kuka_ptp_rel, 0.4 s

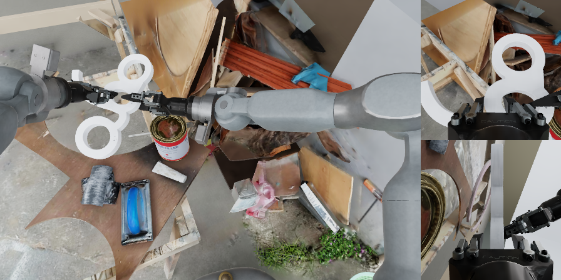R joints -134 -72 82 83 -1 4 27, 612 202 211, 39 92 -9, -20 18 96, 51. L joints 95 56 -41 -84 -123 19 26, 657 254 208, 55 -39 -74, -55 -83 3, 35. Camera 127 70 798, 48 -10 -87, -20 -98 0

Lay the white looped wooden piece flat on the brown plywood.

R: PTP_REL {A1 2.20, A2 5.76, A3 -1.71, A4 5.64, A5 -1.99, A6 0.10, A7 1.06}
R: GRIP(52.2)
L: PTP_REL {A1 4.16, A2 -1.86, A3 2.20, A4 8.01, A5 2.19, A6 0.98, A7 5.00}
L: GRIP(0.0)
